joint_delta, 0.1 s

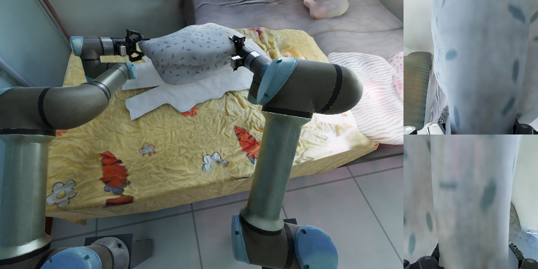R joints 75 -37 88 -214 -56 80, 871 -230 150, 91 35 -23, 21 10 97, 67. L joints 88 -22 51 -174 -146 -77, 912 184 122, 42 -84 -34, -43 14 -89, 58. Camera 75 4 751, 45 -7 -89, -8 -100 4

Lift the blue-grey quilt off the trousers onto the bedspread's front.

R500479502517500500461 L500481504514499501461
